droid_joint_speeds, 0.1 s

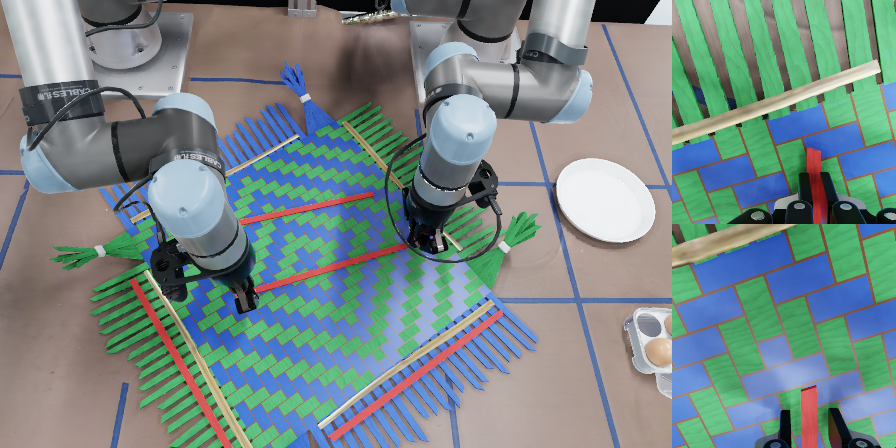R joints 103 -60 103 -133 -82 84, 544 -76 18, -5 14 -99, -95 -31 0, 27. L joints -94 -106 -126 -38 90 -112, 449 206 17, -1 0 -100, 95 31 -1, 8. Camera 870 14 802, -50 6 -87, 1 100 6

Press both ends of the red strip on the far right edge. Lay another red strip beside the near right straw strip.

[0.00, 0.00, 0.00, 0.00, 0.00, 0.00, 0.69, -0.01, 0.17, 0.06, -0.23, 0.00, -0.01, 1.00]
